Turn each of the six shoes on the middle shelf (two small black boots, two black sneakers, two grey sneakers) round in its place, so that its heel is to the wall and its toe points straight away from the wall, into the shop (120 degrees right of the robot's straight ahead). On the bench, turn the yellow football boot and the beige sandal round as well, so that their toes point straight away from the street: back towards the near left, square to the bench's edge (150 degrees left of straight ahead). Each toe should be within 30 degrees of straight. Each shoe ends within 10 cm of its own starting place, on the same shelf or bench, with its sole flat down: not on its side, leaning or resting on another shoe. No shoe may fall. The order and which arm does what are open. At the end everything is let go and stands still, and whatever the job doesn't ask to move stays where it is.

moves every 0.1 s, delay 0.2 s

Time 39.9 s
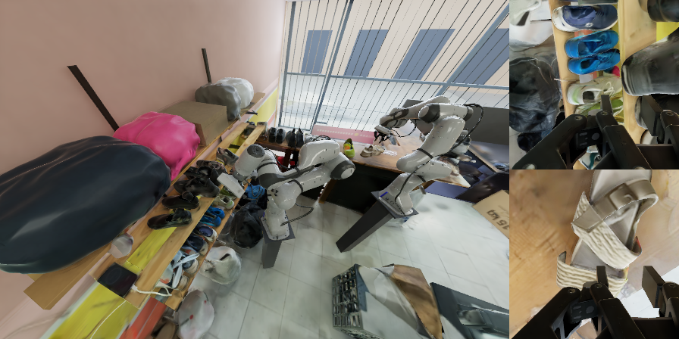C544 R816708569508600505459498591041e781591462 L460663381453587518431452553036e606628394

R499508493497504499500 L502491592477550515500
R499508493497501499500 L502494587477544516500e464467416
R499508493497500499500 L500496582476541516500e451452433
R499508493497499499500 L498496583476539516500
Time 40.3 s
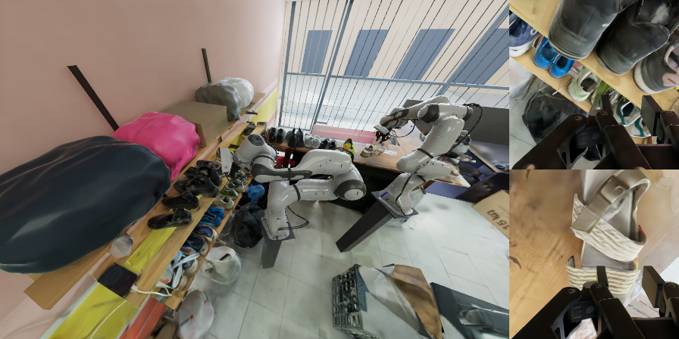C544 R817708568509600505475498597041e780591463 L460658408452583527489463592036e605625362

R500506495 L498496588476539516500
R500504498 L496499563482527510500e446440487
R500502500 L494502536487516505500e461456498
R500501502 L493504514492507501500
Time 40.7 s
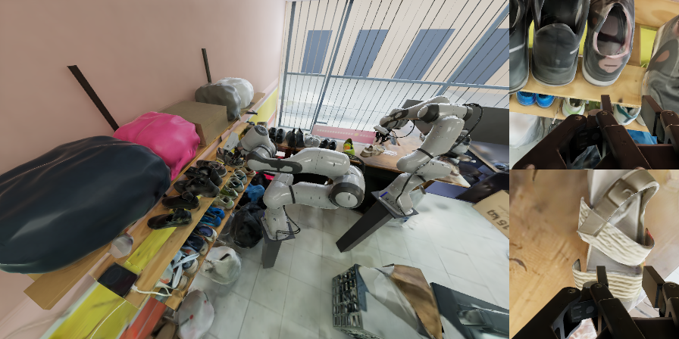C544 R817709566509600503475500597041e780591463 L461655433447579531531484594036e594615346

R500501502 L493503503495503501500
R500501502 L494502498496501501500
R500501502 L495501497497501501500
R500501502 L497501497
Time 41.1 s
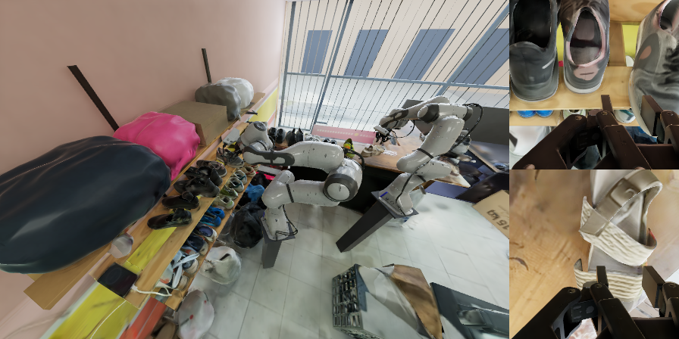C544 R817710566510600502474501597041e780591463 L460656440449580531540491591036e586606346

R500500502 L498501499
R500500502
R501500502 L501501502
R501500502
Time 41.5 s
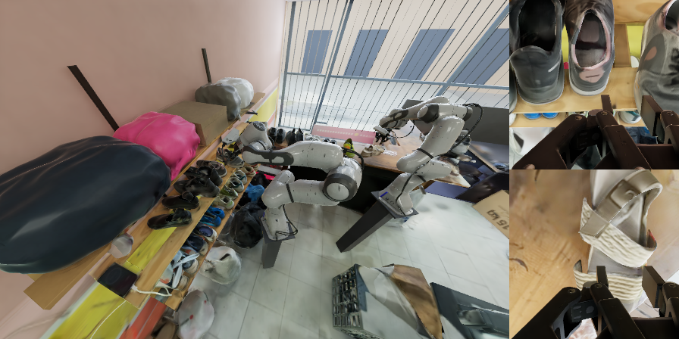C544 R817710566510600502474501597041e780591463 L459656439448580529541493591036e586605346

R502500502
R501500502
hold
hold
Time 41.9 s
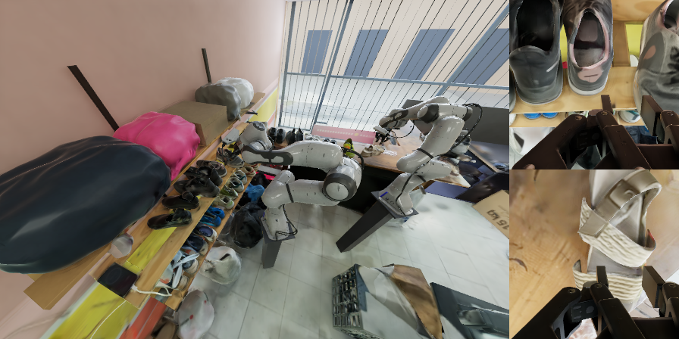C544 R817710566510600502474501597041e780591463 L459656439449581529541493591036e585605346

hold
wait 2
L493505523499501509500
L486510546498503518500
L481519564497505524500
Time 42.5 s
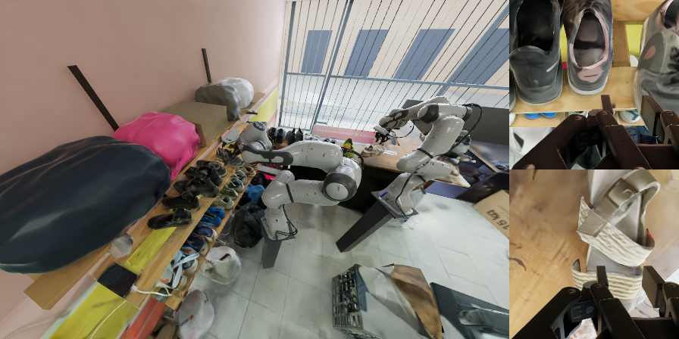C544 R817710566510600502474500597041e780591463 L459656440448580530541493591036e585604347

L477528571496505525500e481457591
L468533565496504521500e478461612
L460535560497503517500
L453536551495501504500
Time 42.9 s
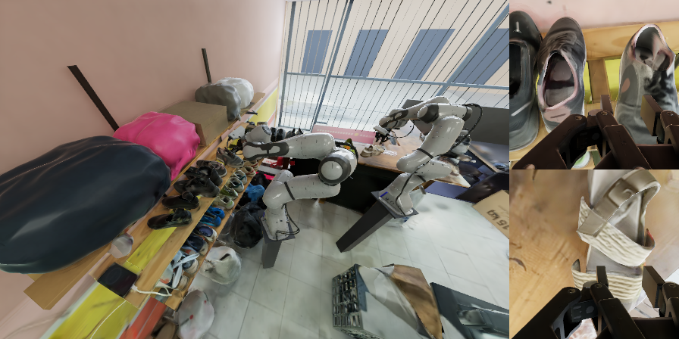C544 R817710566510600502474500597041e780591463 L455657458431565533547505588036e582597361

L448535544493499494500
L449532537493498489500
L452532533494498487500
L457534524495498489500
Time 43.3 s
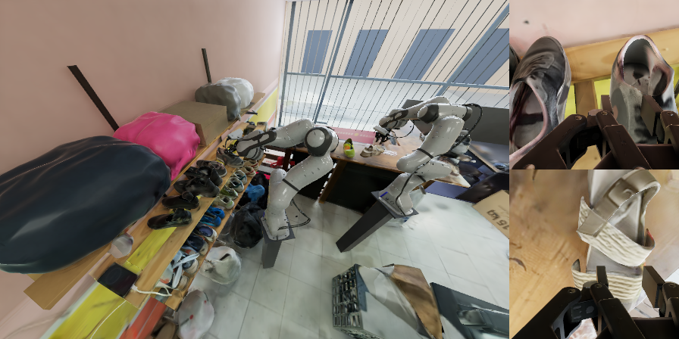C544 R817710566510600502474500597041e780591463 L445668472427561531548513587036e572589390

L461534518496498492500
L467530512497498495500
L472525508498498498500
L481516504
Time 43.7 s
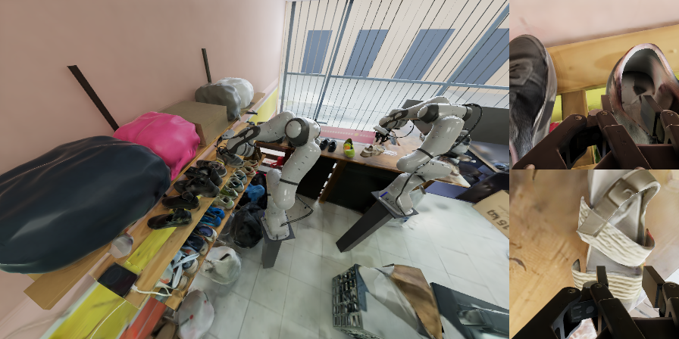C544 R817710566510600502474500597041e780591463 L433677480433569528549512586036e554584401

L487514496497498500500
L491513490497498499500
L493512488496498499500
L493513488496497499500
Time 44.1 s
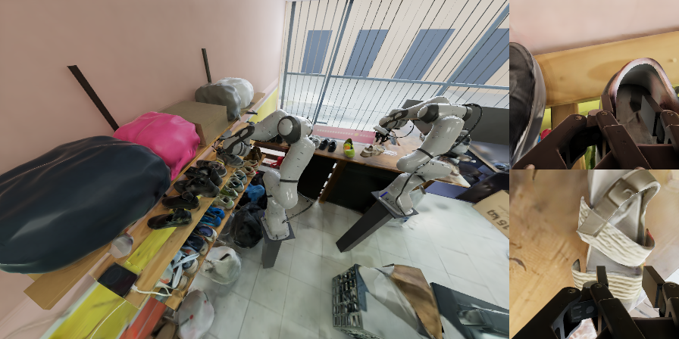C544 R817710566510600502474500597041e780591463 L429679485434569530550510586036e548584406

L493513488496497499500
L493513487496497499500
L493512487496497499500
L494512487496497499500
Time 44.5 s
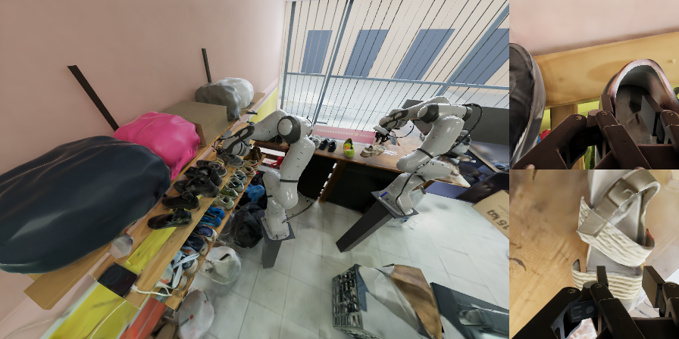C544 R817710566510600502474500597041e780591463 L429679485434569530550510586036e548584406

L494512487496497499500
L494513487496497499500
L494513487496497499500
L494513487496497499500
L496506486496497499500
L499500485496497499500
L502494484496497499500
L504489483496498499500
L504493485496499500500
L502499486496499500500
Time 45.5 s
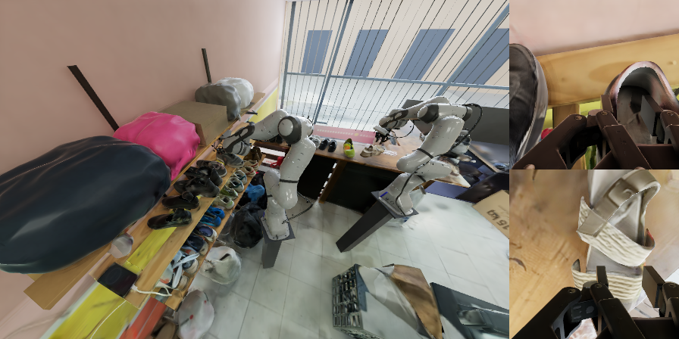C544 R817710566510600502474500597041e780591463 L429677484434569530549509587036e548584405

L500504486495499500500
L498506486495499500500
L498506486495499500500
L498506486495499500500
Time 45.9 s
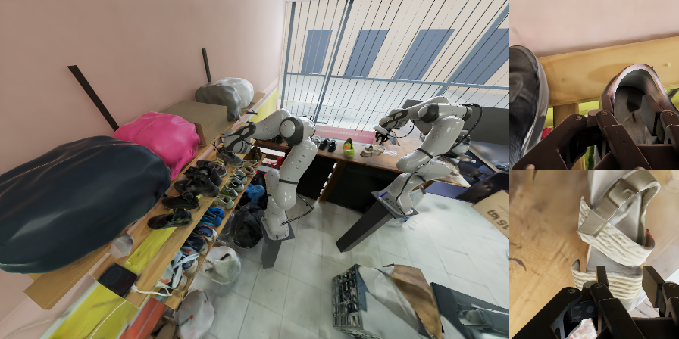C544 R817710566510600502474500597041e780591463 L431674484434569530549509587036e550583401

L498504489496499500500
L499502492
L499500496
L500499498
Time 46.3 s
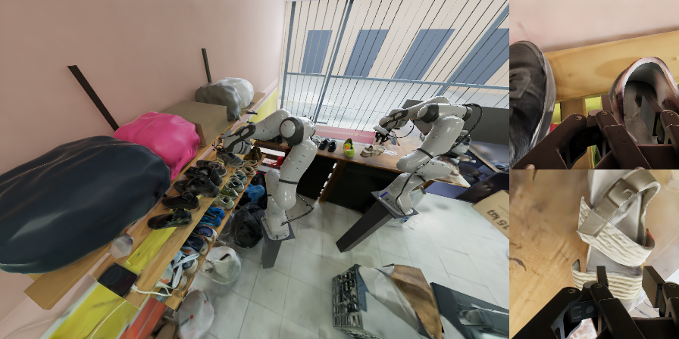C544 R817710566510600502474500597041e780591463 L430676481435571527549511587036e550583401

L500498499
L500498499
hold
hold
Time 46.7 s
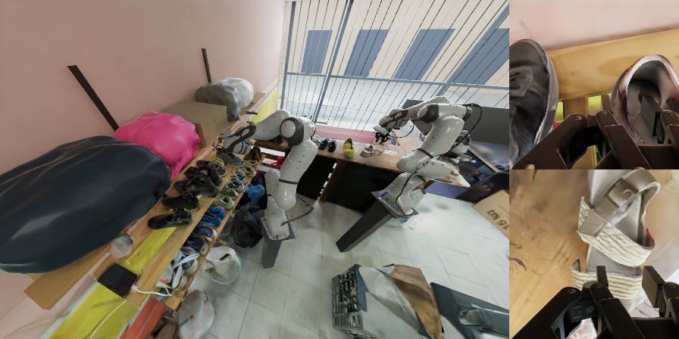C544 R817710566510600502474500597041e780591463 L430676481435571527548512587036e550583401

hold
hold
hold
hold
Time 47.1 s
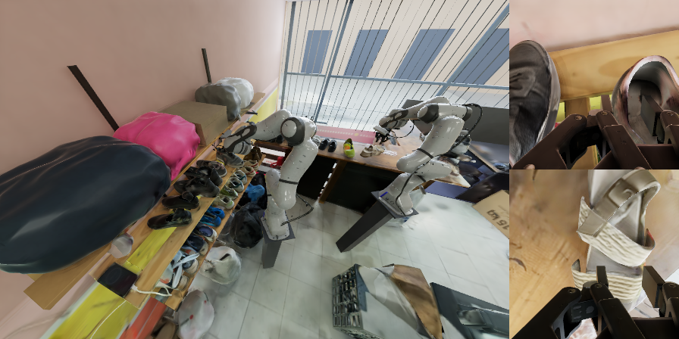C544 R817710566510600502474500597041e780591463 L430676480434570526548513587036e551583402

L498504502
L495508503
L492512504
L490514505
L488512508
L489514508
L492512508
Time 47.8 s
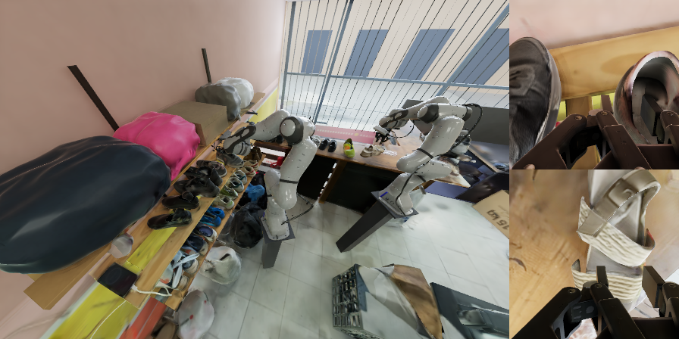C544 R817710566510600502474500597041e780591463 L429678480434571525548514587036e550584404

L496509508
L500506507
L502504507
L502504507
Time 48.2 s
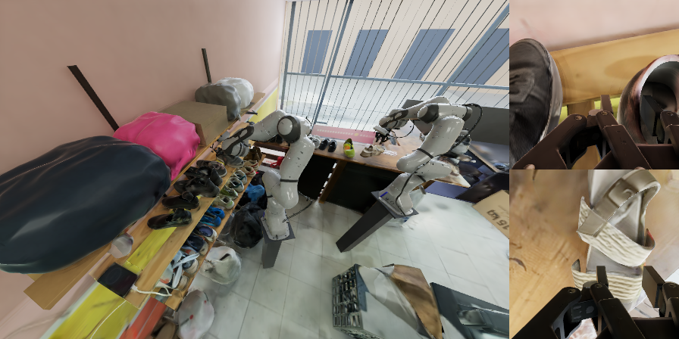C544 R817710566510600502474500597041e780591463 L426681480433570524547514587036e548585408

L502503507
L501503505
L501503503
L501502501
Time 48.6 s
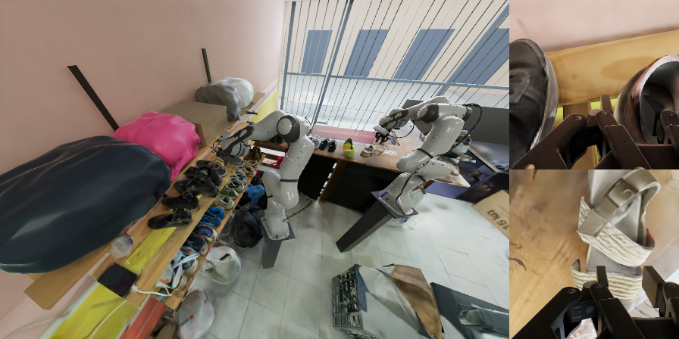C544 R817710566510600502474500597041e780591463 L426681482433570526547513587036e547585408

hold
hold
hold
hold
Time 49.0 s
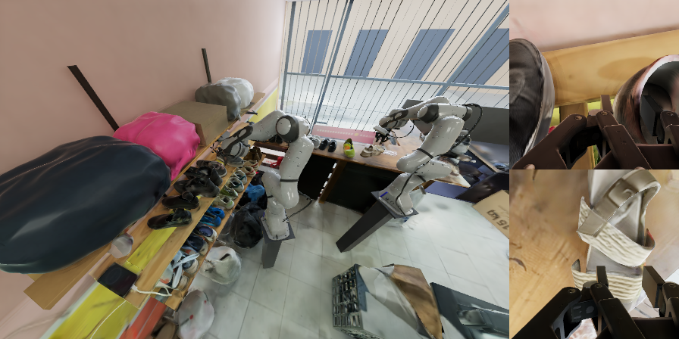C544 R817710566510600502474500597041e780591463 L426681482434570526548512587036e546585408

hold
L500501498
L500501498
L500501498
L500501498
L500501498499500501464
L500501498499500501464
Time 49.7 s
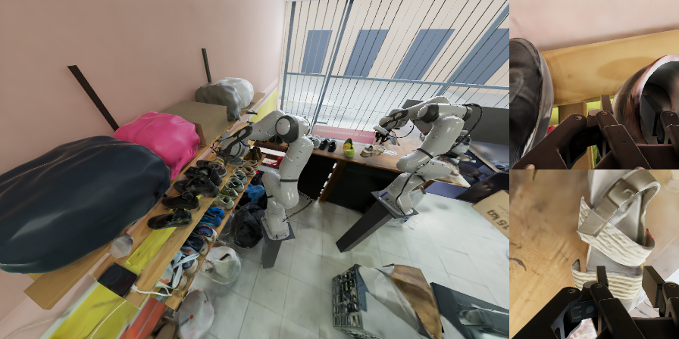C544 R817710566510600502474500597041e780591463 L426682482434570527548512587036e546585408

L500501498499500501467
L500500498499500501476
L500500499500500500485
L501499501500500501489
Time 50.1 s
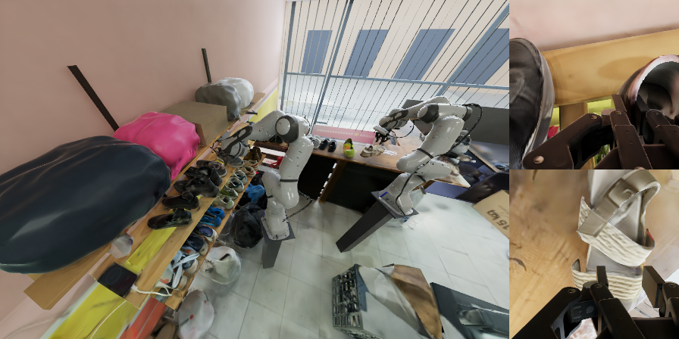C544 R817710566510600502474500597041e780591463 L426682482434571526548512587013e546585408

L501499501500500501489
L501498501500500501489
L501499501
L501499501
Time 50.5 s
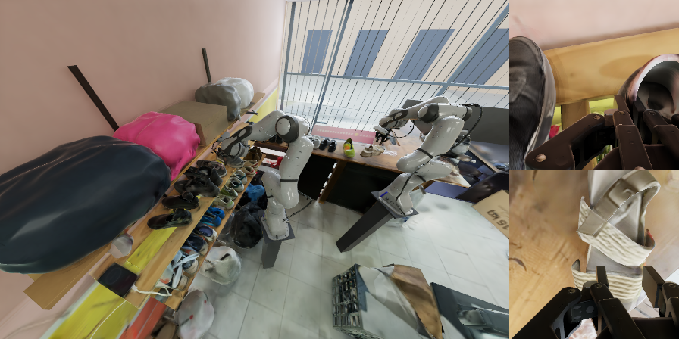C544 R817710566510600502474500597041e780591463 L426682482434571526548512587011e546585408

hold
hold
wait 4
L500493502502499500490
L499487503502498501490
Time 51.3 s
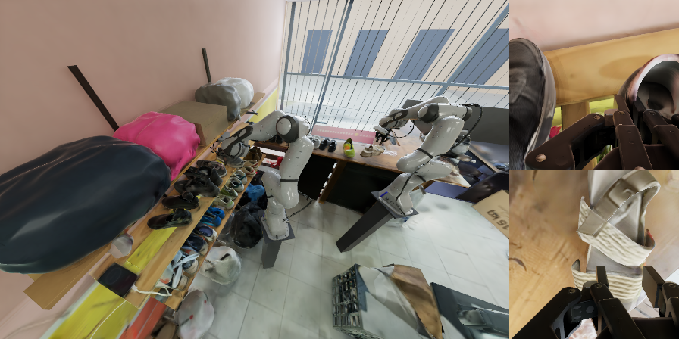C544 R817710566510600502474500597041e780591463 L426682482434570526548513587011e547585409

L496487504504493501490
L493487506505489501490
L488487506506485502490
L484487507506483503490
L482489508506482503490
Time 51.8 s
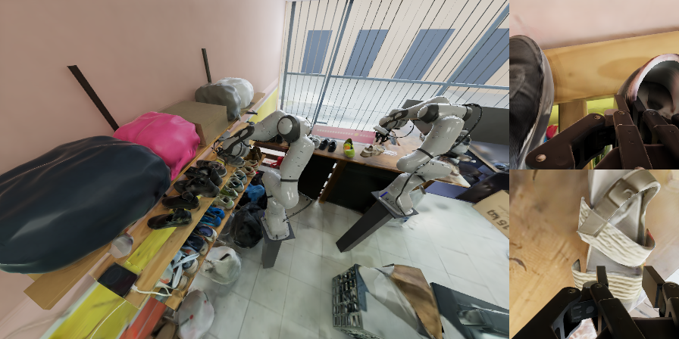C544 R817710566510600502474500597041e780591463 L427681482433570525544511589010e548586410

L481490509506483503490
L483494509505487502490
L485497509504490501490
L487497507503493500490
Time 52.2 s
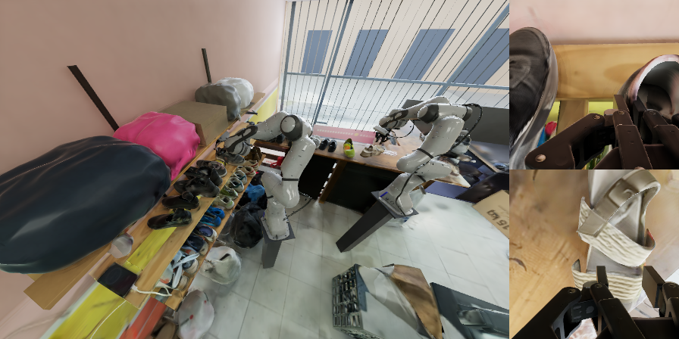C544 R817710566510600502474500597041e780591463 L425682483429568519533508594011e553590415

L488497506502494499490
L489497505502495499490
L490497504501496499490
L491497504501496499490
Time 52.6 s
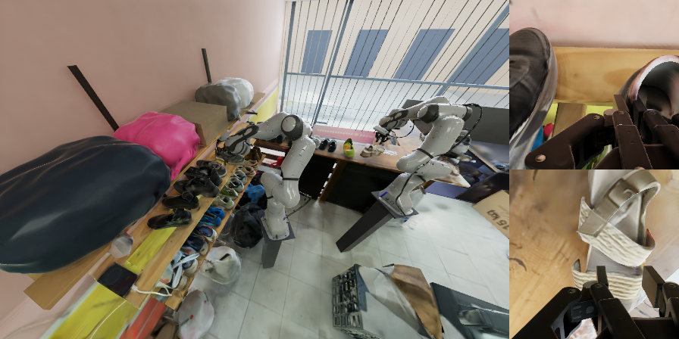C544 R817710566510600502474500597041e780591463 L424682484428567517529507595011e554592418

L491497503501496499490
L491497503501496499490
L491497503501496499490
L491497503501496499490
L491497503501496499490
L491497503501496499490
L491497503501496499490
L491497503501496499490
L491493503502497500490
L491488503502497501490
L489486503502498502490
L488485503502499502490
L488485503502499502490
L488485503502499502490
L488485503502499502490
L488485503502499502490
L488485503502499502490
L488485503502499502490
L488485503502499502490
L490487503
L494491503
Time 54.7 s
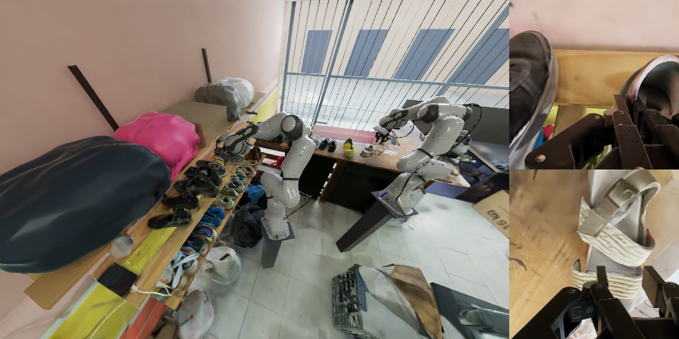C544 R817710566510600502474500597041e780591463 L423681484427566517529506596011e553592418

L498496502
hold
hold
hold
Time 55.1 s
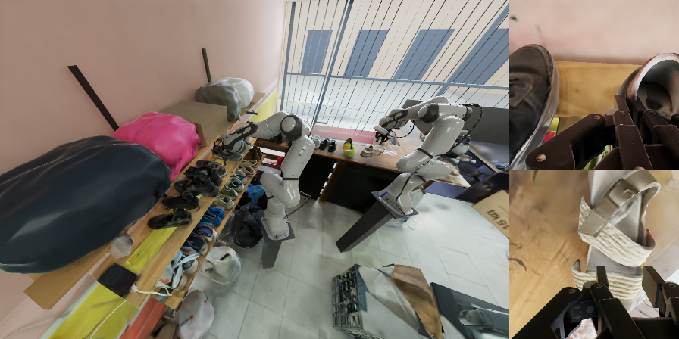C544 R817710566510600502474500597041e780591463 L420678485426565518528505596010e553592419

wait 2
L501504500
L501508500499500499490
L500511500498500498490
L500514500498500498490
L500513500498499498490
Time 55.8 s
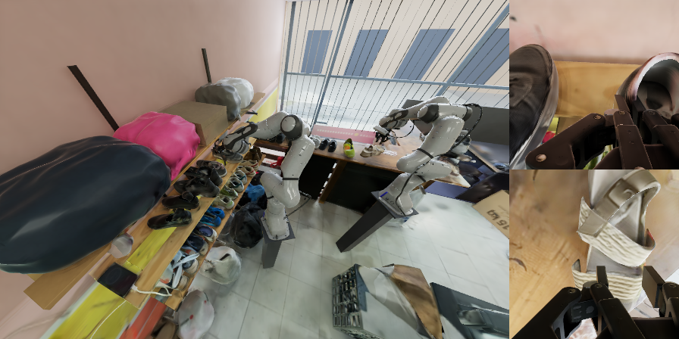C544 R817710566510600502474500597041e780591463 L421678485426565518528506596010e553592419

L501512500
L501510499
L501510499
L501510499
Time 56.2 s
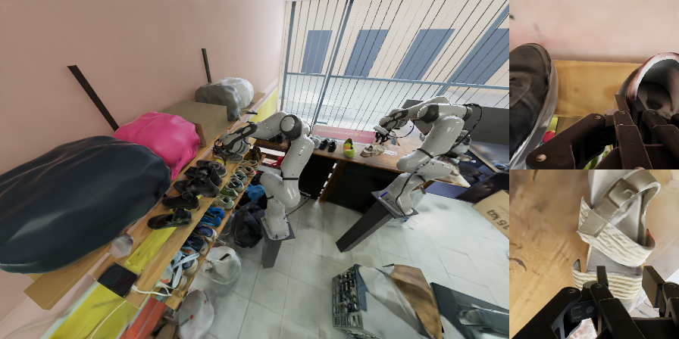C544 R817710566510600502474500597041e780591463 L420679485426565518528506596010e552592419

L501510499
L502509498
L502507498
L502506497
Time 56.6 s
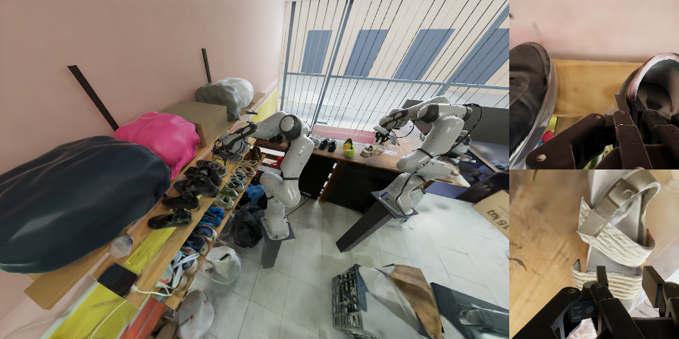C544 R817710566509600502474500597041e780591463 L420680485426565517528506596010e552592420

L502506497
L503505497
L503505497
L503505497
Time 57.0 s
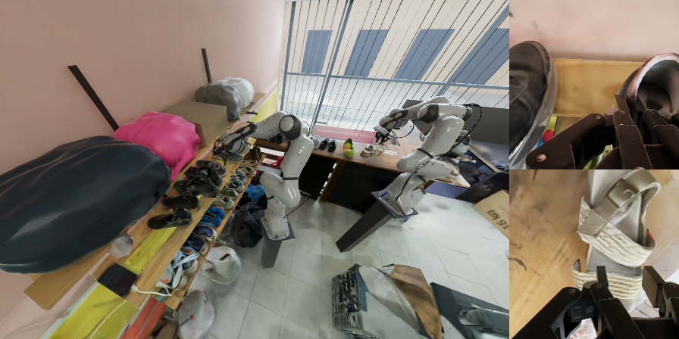C544 R817710566509600502474500597041e780591463 L420680485426566517527507596010e551592420

L503505497
L503504497
L503504498
L503504498
L503504498
L503504498
L503504498499501499526
L503504498499501499526
L503504498499501499525
L503500500500501500516
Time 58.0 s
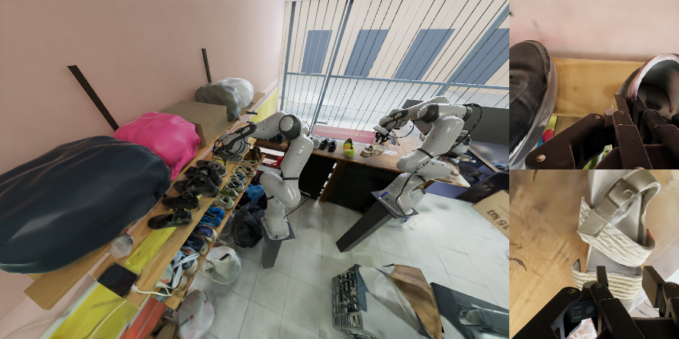C544 R817710566509600502474500597040e780591463 L420681485427566516527507596015e551592420

L504499503500502500508
L504498504
L504498504
L503498504
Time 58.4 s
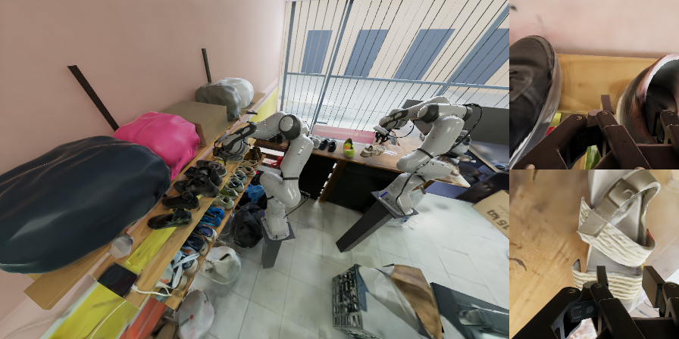C544 R817710566509600502474500597040e780591463 L420682484427567515526507596036e551592420

L502498502
L501498501
hold
L499498499
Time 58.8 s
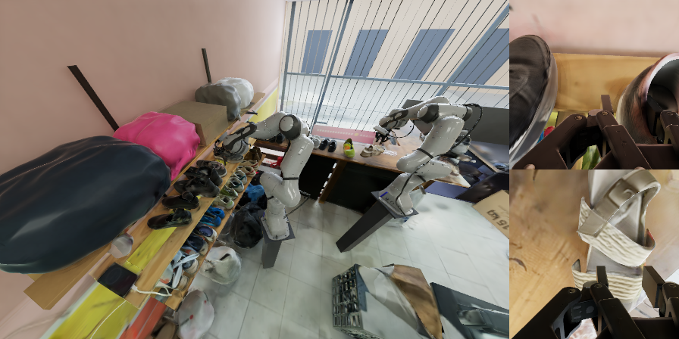C544 R817710566509600502474500597040e780591463 L421682485427567516527507596036e551592420

L507491497
L515484495
L527472493501500502500
L537465490501499504500
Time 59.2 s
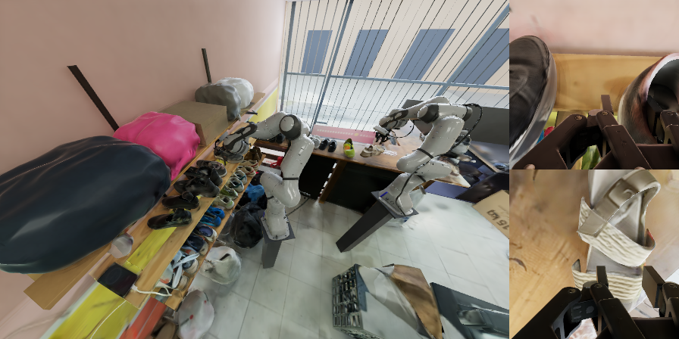C544 R817710566509600502474500597040e780591463 L422681485427566517528508596036e553592418

L541462477503499507500
L541459464505499511500
L538460446507500513500
L536460435509501515500
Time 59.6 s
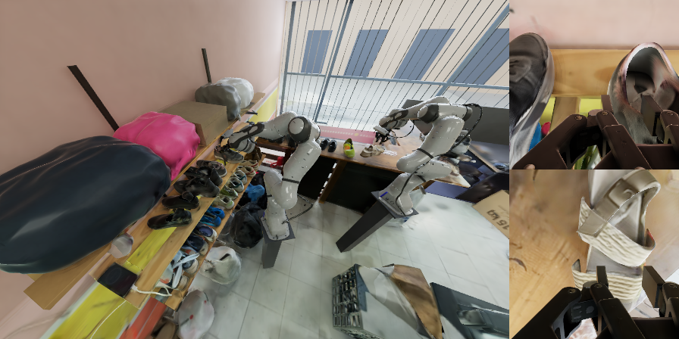C544 R817710566509600502474500597040e780591463 L433674483427565521532506594036e563590408

L534463427508501506500
L534465423505501496500
L534468427502502486500e520515368
L535473431500503479500e508523365
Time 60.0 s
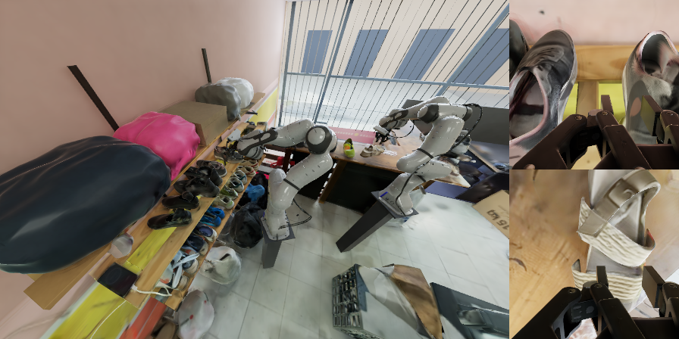C544 R817710566509600502474500597040e780591463 L445666468424559527535503594036e577593389

L538476435498505475500e502535372
L540476437498506474500
L531478456500504482500
L520480475501502491500
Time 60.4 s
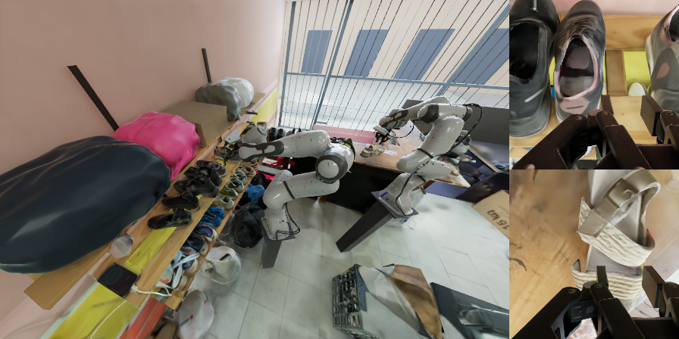C544 R817710566509600502474500597040e780591463 L453661447438574527538498592036e579596356

L509483489502500497500
L503488495
L501490496
L501490497
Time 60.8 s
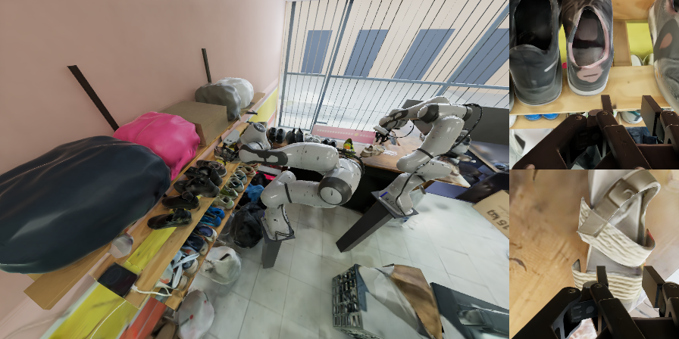C544 R817710566509600502474500597040e780591463 L459658440448580529542495591036e580603340

L500490497
L499490497
L498492497
L498496498
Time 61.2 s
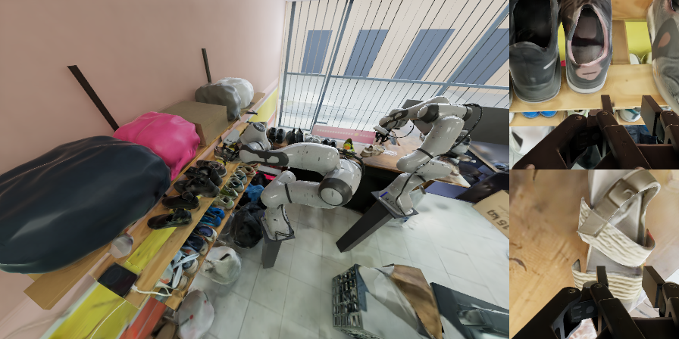C544 R817710566509600502474500597040e780591463 L460657440449581529541493591036e580604340

L498499499
hold
hold
hold
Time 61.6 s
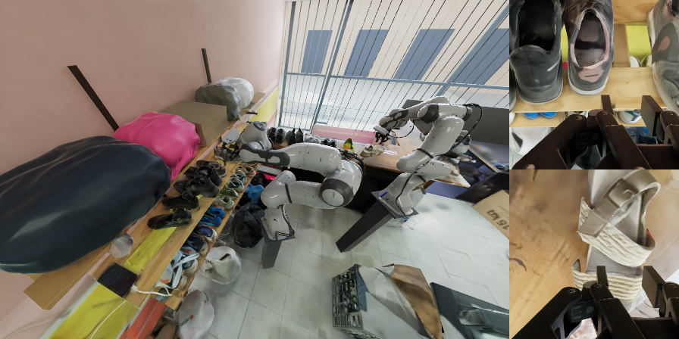C544 R817710566509600502474500597040e780591463 L459656439448580529540493591036e581605340

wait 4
R503511502500500502540 L484509507503500506500
R506521504499501505540 L469517514507500512500
R508532506498500507540 L455525519509500515500
R512540508498500508536 L449533519509500514500e458445558
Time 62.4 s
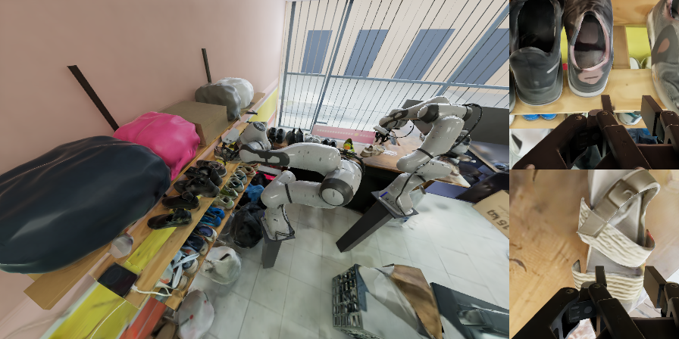C544 R817710566509600502475500597048e781592463 L458656440446578531541492591036e580603342

R513543511499499506526 L449536520504501504500e433440553
R511543514499499505516 L451536524501502493500
R507541514500498504506 L455535527500502487500
R504539513500498503500 L457532530499503485500
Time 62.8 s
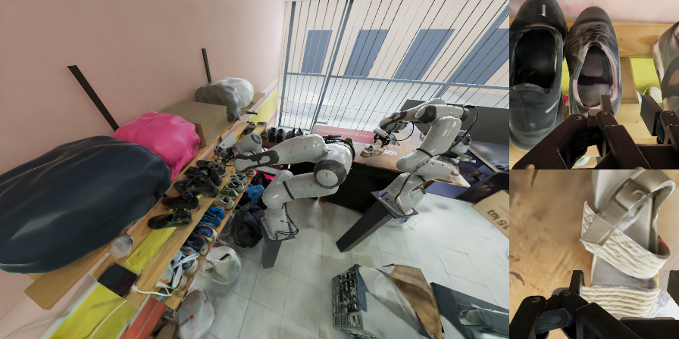C544 R819720565503600500477501597086e783595467 L444664443438570535542492590036e572592354

R503536512 L467533528498504488500e417473522
R503534511 L477536524497504490500e430482520
R501533507 L486534519497503493500
R501534504 L492530515498501494500
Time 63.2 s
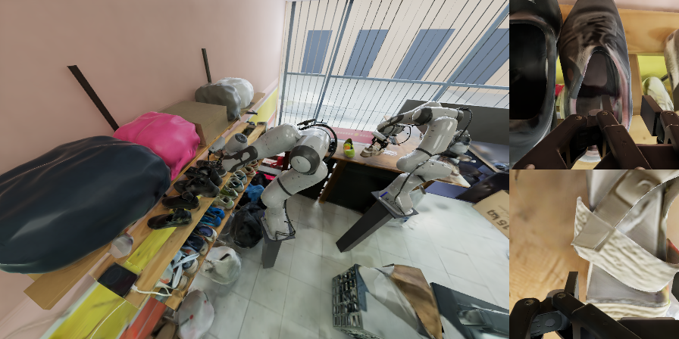C544 R820729567501600500476500597089e786600473 L434674448449578535542487590036e550581361

R501526505 L495518512500500497500
R502517506 L497507510
R502510507 L500503507
R502506507 L502502506
